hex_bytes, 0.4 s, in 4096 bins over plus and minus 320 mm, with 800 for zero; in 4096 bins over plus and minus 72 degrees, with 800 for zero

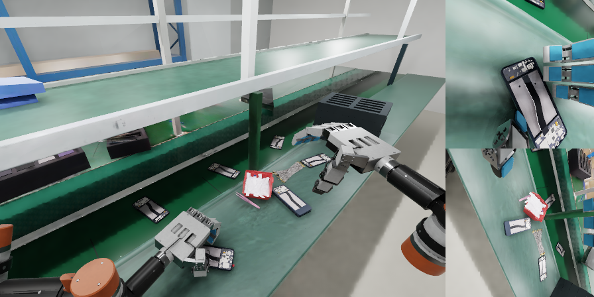R 261 377 475, -14 98 16, -25 12 -96, 141, tips -101 -33 150, -163 -199 128, -135 -219 125, -105 -237 123. L -74 626 388, -9 99 11, 6 -11 99, 47, tips -100 58 140, -113 138 143, -71 128 132, -42 139 125. Base. Camera 649, -1 52 85, 100 2 0

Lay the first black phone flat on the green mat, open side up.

80080080080080080000E8008008008008008008008008008008008007FF7FD816800800800AFF800800800800800800800800800800800800800800800
